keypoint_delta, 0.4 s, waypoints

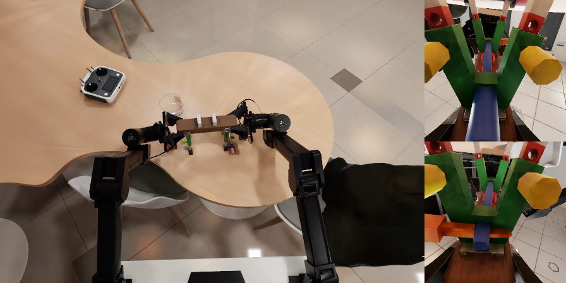R 53 746 480, -99 -7 -11, 11 0 -99, 52. L -101 744 462, 98 -11 14, -14 0 99, 52. Camera 877, -1 88 48, 100 1 0

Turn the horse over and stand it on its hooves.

R500502501500499488498500509 L501503502499497490497497513
